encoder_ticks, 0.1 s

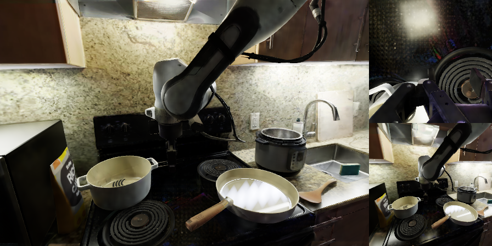R joints -8 11 32 -127 -19 142 -28, 529 216 232, 12 -5 -99, -91 39 -13, 50. Camera -4 434 534, 86 -44 -26, -46 -89 -3
1959,2170,2410,607,1830,3660,1729,50

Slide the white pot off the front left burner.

1995,2235,2421,682,1781,3642,1684,50
